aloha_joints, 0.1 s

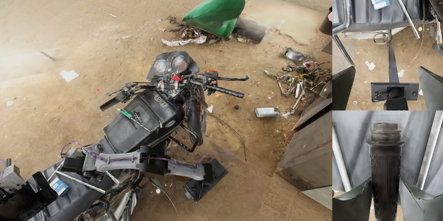R joints 50 146 130 -44 11 25, 387 182 22, 47 26 -85, 40 -91 -6, 35. L joints 11 86 111 -87 6 9, 278 300 303, 47 -1 -88, 0 -100 1, 87. Camera -5 4 960, 40 -32 -86, -62 -78 0
[0.184, 1.497, 1.936, -1.522, 0.097, 0.155, 1.00, 0.879, 2.553, 2.273, -0.761, 0.196, 0.433, 0.40]

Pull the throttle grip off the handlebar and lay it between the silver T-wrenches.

[0.184, 1.497, 1.936, -1.522, 0.097, 0.155, 1.00, 0.881, 2.575, 2.311, -0.795, 0.203, 0.451, 0.56]
